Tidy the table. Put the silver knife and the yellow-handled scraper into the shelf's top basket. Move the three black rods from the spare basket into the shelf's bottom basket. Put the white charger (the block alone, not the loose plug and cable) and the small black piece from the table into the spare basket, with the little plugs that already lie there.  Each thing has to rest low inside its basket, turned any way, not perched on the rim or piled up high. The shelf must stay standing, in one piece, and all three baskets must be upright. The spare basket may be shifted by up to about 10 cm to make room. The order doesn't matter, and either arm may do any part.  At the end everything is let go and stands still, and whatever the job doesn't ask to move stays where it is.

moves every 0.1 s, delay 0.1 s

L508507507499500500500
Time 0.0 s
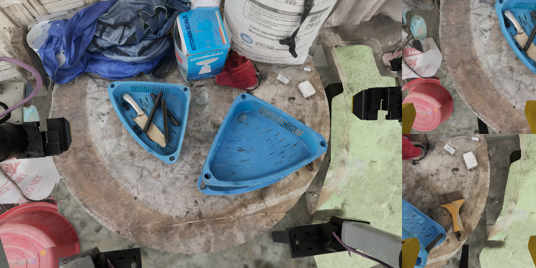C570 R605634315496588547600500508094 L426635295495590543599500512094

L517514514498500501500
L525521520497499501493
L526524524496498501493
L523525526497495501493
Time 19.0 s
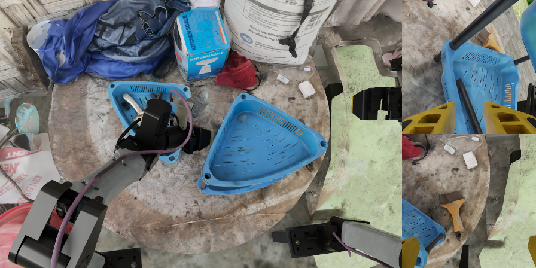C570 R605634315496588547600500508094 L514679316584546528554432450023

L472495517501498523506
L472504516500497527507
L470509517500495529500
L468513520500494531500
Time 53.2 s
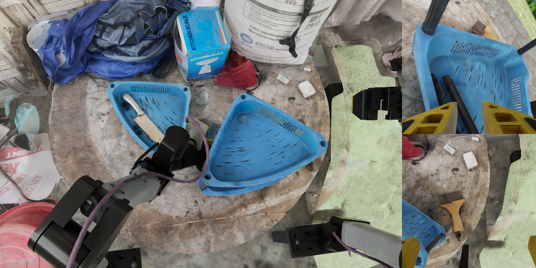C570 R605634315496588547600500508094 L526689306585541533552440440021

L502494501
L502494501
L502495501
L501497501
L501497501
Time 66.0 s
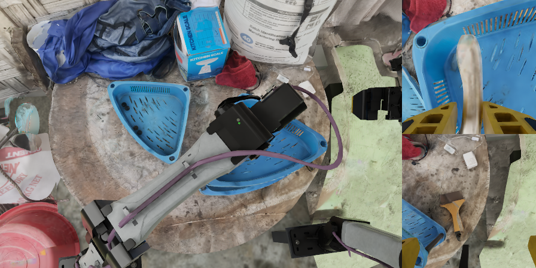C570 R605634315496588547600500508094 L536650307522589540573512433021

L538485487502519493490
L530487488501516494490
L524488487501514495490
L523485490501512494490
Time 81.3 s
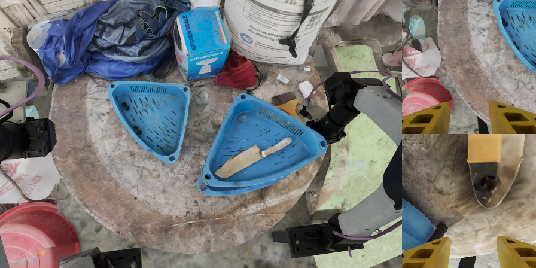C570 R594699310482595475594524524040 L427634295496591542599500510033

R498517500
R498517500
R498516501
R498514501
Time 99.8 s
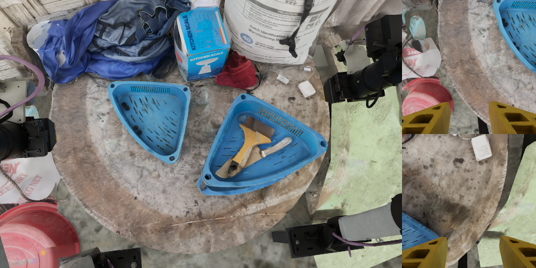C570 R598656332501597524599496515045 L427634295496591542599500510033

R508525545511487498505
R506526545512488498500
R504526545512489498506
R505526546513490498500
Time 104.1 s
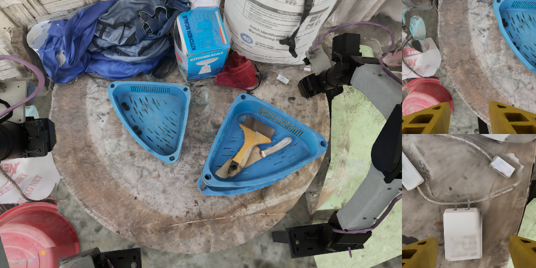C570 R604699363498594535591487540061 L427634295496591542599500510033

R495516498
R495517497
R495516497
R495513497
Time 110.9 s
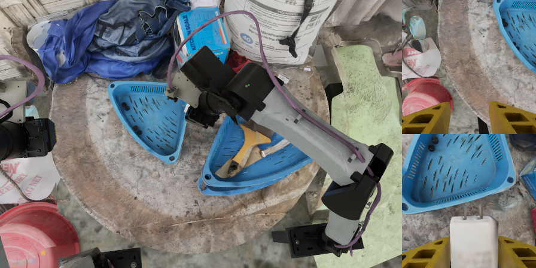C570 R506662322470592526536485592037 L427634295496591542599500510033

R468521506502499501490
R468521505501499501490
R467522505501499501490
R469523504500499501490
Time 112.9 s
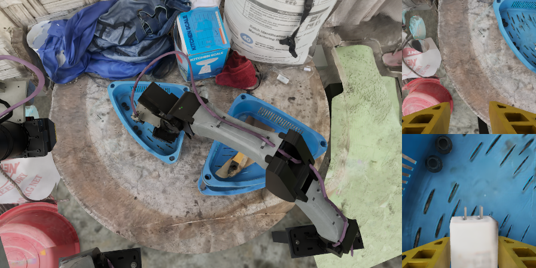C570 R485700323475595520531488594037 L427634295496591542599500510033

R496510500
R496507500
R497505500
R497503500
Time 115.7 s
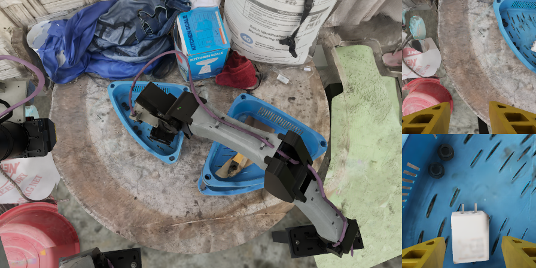C570 R483696323474594522531487594049 L427634295496591542599500510033

R523460513500509500500
R534471520499514500500
R538467528501517502500
R539463532503519505500
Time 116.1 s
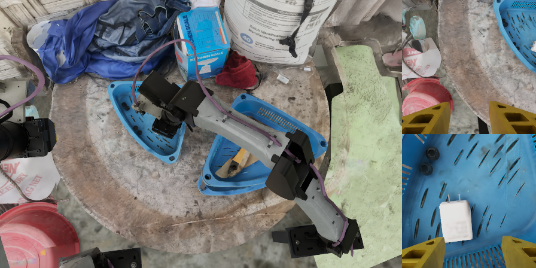C570 R488691327477595522538488592049 L427634295496591542599500510033

R537462532505519505500
R534464531505519506494
R531466531506519506494
R532468531506519506495
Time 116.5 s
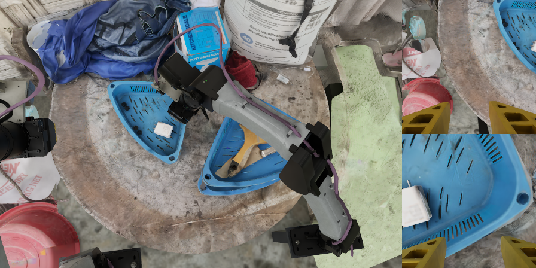C570 R500686336481594528555487582045 L427634295496591542599500510033

R534468532506519506500
R535468532506519506500
R536468531506519506500
R536469530506519506500
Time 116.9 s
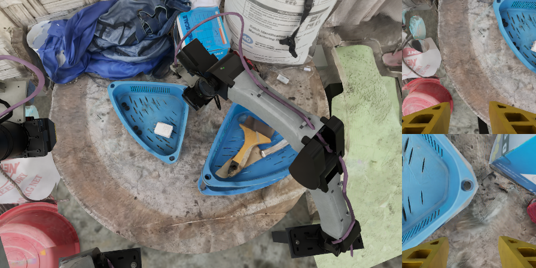C570 R511683345485593533570487570043 L427634295496591542599500510033

R537471528506519505500
R538473527506518505500
R540475525506518504500
R541478522505517503500
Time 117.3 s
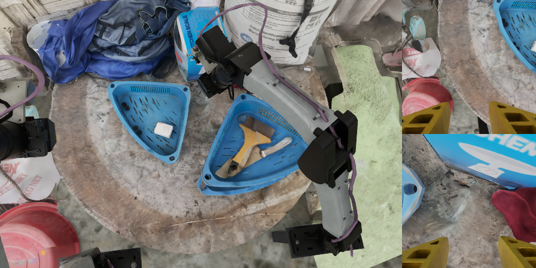C570 R524682353491593536583487554043 L427634295496591542599500510033

R542480519505517502500
R542485513504517501500
R543489508503516501500
R530486506504512501500
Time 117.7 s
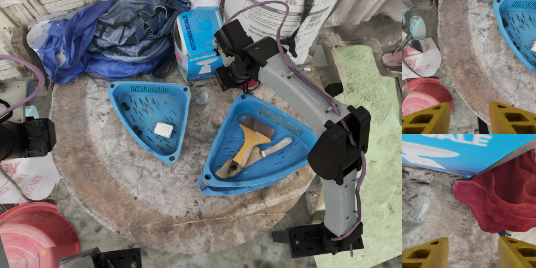C570 R535683357498593536590486542043 L427634295496591542599500510033

R526487504504510501500
R522486503504509501500
R524488500503509501500
R517485501504506501500
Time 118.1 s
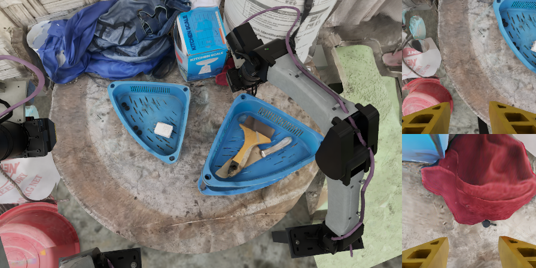C570 R544687356503594534593485533043 L427634295496591542599500510033

R516485502505506501500
R514484502505505501500
R513485502504505501500
R513484503504505501500
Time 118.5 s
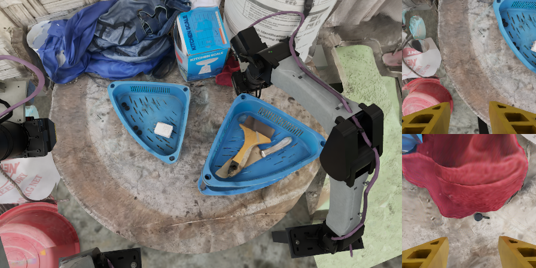C570 R548689355506595532594484529043 L427634295496591542599500510033

R512484503504504501500
R512485501504504500500
R511485501504504500500
R511484502504504501500
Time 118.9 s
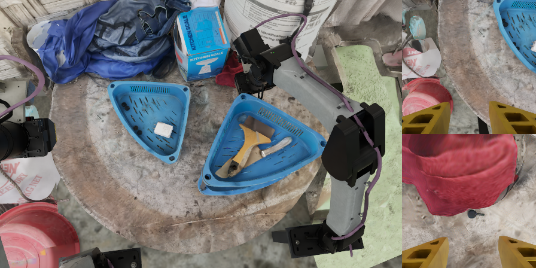C570 R550690354508595531595483526043 L427634295496591542599500510033

R509482503505503501500
R507481504505503501500
R505479505505502501500
R504479505505501502500
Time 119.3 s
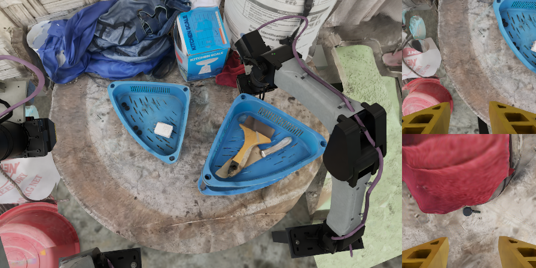C570 R552691353509595530595483525043 L427634295496591542599500510033

R503480504505501502500
R503480505505501502500
R503482504505501501500
R502489503503501501500
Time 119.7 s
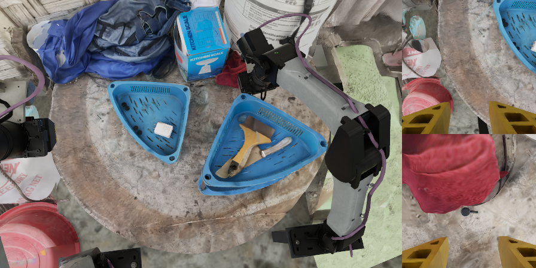C570 R552688354508594532596483524043 L427634295496591542599500510033

R501497501
R501502500
R500502500
R500502500
R500502500
R500502500
hold
R500502500
hold
hold
R500502499
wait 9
R499511501498493501488
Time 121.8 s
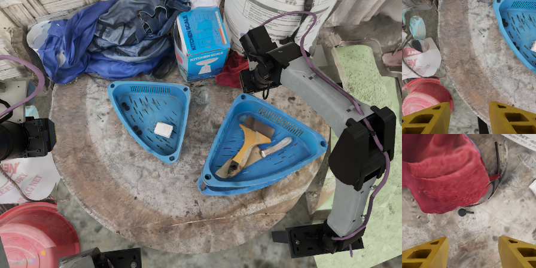C570 R553686355508594534596484522043 L427634295496591542599500510033

R499521501497486503488
R498531501495481504486
R496531502496479505492
R492520505498483505495
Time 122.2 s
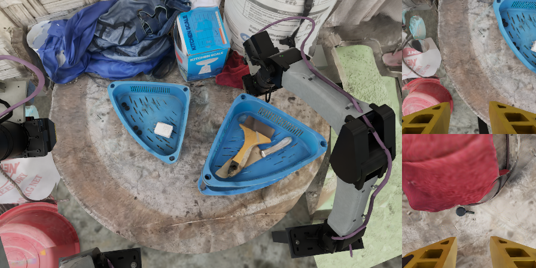C570 R555693354504595531594486531026 L427634295496591542599500510033

R490520505499486504500
R490520505499490503500
R493519503499492502500
R495519502498495501500
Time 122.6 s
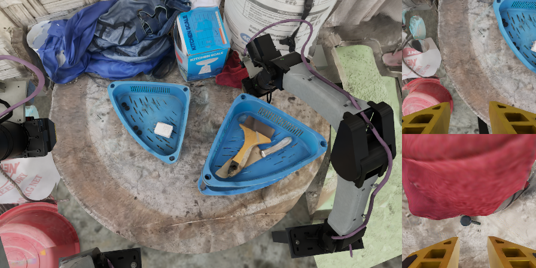C570 R554697355498595531590489541024 L427634295496591542599500510033

R496517502499496501500
R496516503499497501500
R496514501498497501500
R497514501498497501500
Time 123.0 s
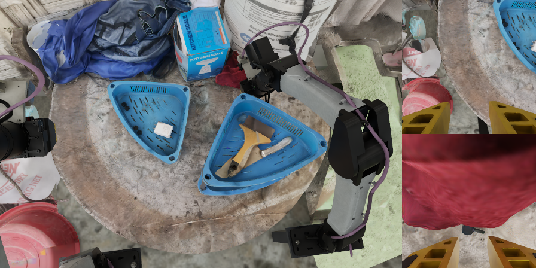C570 R553701356497595531590489543024 L427634295496591542599500510033

R497514501498498501500
R497515502
R497516501
R498513500
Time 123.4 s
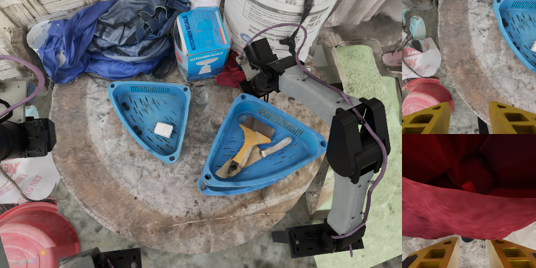C570 R553703357497595531589489543024 L427634295496591542599500510033

R498510499
R498508499
R498508499
R498508499
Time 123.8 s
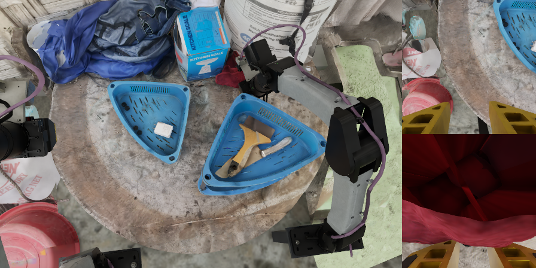C570 R553704357497595531589489543024 L427634295496591542599500510033

R498508499
R499506499
R499505498
R500504497
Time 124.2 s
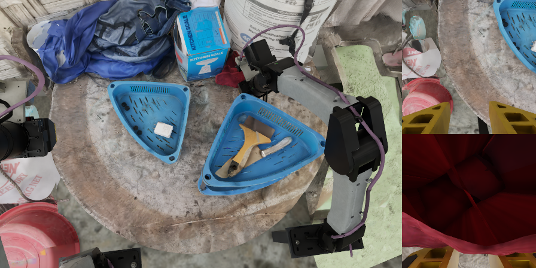C570 R553704357496595531589490544024 L427634295496591542599500510033

R500504497
R500504497
R500504497
R500504497
R500504497
R500503497
R500503497
R501503497
R501503497
R500503497501497503500
R500503497504494506500
R500503497507492509500
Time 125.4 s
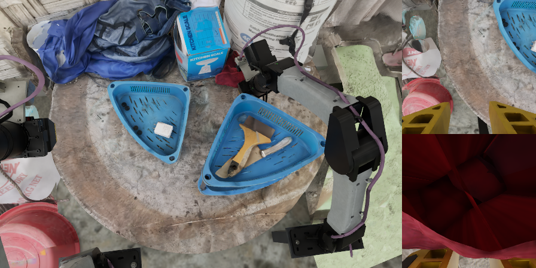C570 R552705358494595532589491545024 L427634295496591542599500510033

R499501498508490511500
R499499498506492508500
R500499498503495505500
R500499497501497502500
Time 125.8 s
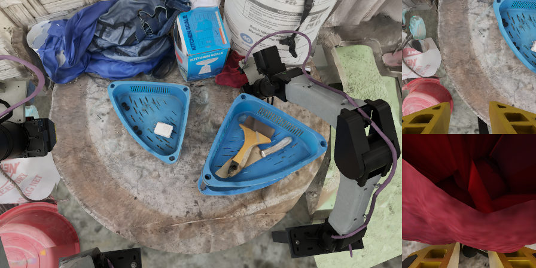C570 R552706358482591537586496551024 L427634295496591542599500510033

R501499496
R501499496
R501499496
R501499496
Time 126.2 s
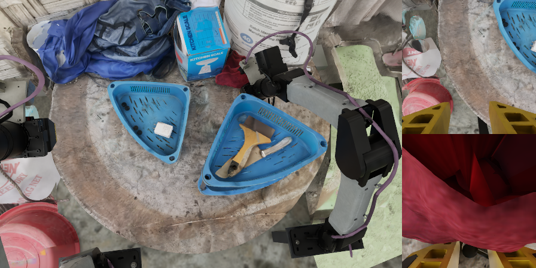C570 R552706358480591537585497553024 L427634295496591542599500510033

R502499496
R502499497
R502499497
R502499497500501499494
R502499496500501499494
R503499497500501499488
R504499498501501499490
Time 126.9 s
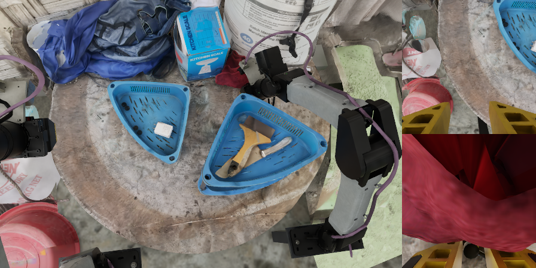C570 R552706358478591536584498554016 L427634295496591542599500510033

R505499498501502498492
R505499498501502498493
R505499498501502498495
R505499498501502498495
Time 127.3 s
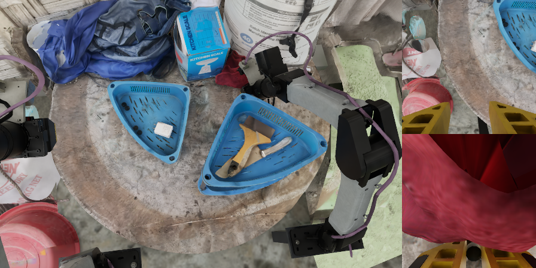C570 R551706358478590537584499554011 L427634295496591542599500510033

R505485498500502498504
R506471497500502497500
R504457498500502497500
R501443501502503498500
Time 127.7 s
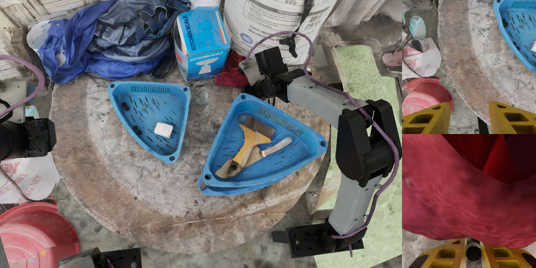C570 R552706356479591534584499554011 L427634295496591542599500510033

R493432508505505500500
R485425513507506501500
R476426515508508501500
R471432514507509501500
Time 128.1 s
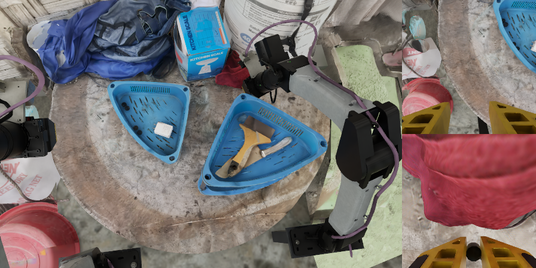C570 R550695358482593533585498552011 L427634295496591542599500510033

R468444509505508501500
R468459503503507500500
R467473495500504499500
R465477490500500499500
